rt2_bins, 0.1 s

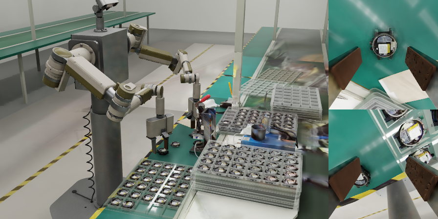R 345 -85 68, 0 0 -100, -51 -86 0, 67. L 429 268 47, 0 0 -100, -63 77 0, 67. Camera 946 -1677 896, -32 88 -34, 94 34 0

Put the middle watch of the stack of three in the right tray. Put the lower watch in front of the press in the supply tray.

0 125 146 127 127 128 140 52 128 128 128 128 128 128 50
